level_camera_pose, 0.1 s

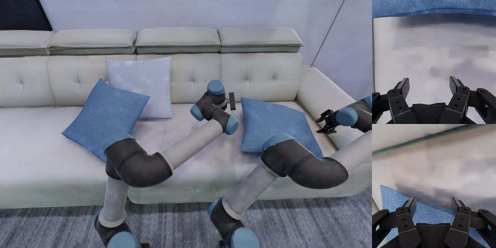R 773 739 766, -18 89 42, -18 39 -90, 56. L 210 696 814, 27 89 37, -1 38 -92, 65. Camera 850, 0 69 73, 100 0 0
R693685442482589542482539410056 L552674454527589537499538408065

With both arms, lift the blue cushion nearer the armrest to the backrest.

R695686443477586545480541411051 L555674457528588537497539408060
